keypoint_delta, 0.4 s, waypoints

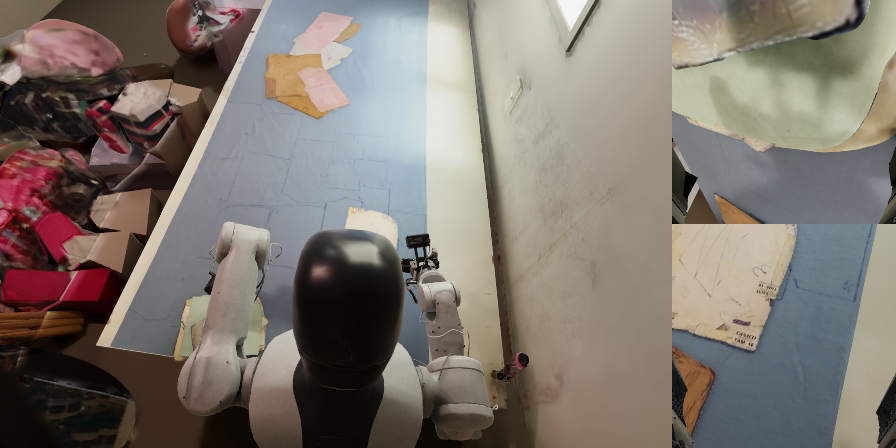R 260 1068 563, -8 55 83, 99 -3 12, 120. L -321 1211 439, -5 89 -45, 9 45 89, 120. Camera 1241, 0 84 54, 100 0 0

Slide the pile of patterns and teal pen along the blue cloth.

L504500480499499500489498501
